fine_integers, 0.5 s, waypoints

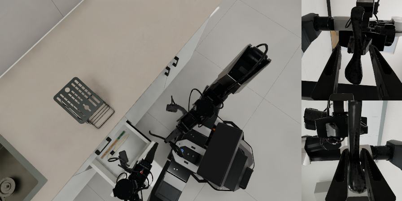R 121 1 115, 38 92 -11, -1 -11 -99, 15. L 151 43 113, -4 -99 -13, -2 -13 99, 42. Camera 174 37 802, 11 -20 -97, -88 -47 0
12084,101,11476,-16611,3063,-3182,1457,15135,4319,11328,16992,-435,-215,4183

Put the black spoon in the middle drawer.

12081,101,11472,-16612,3063,-3182,0,15539,230,11528,17024,-398,-238,4206
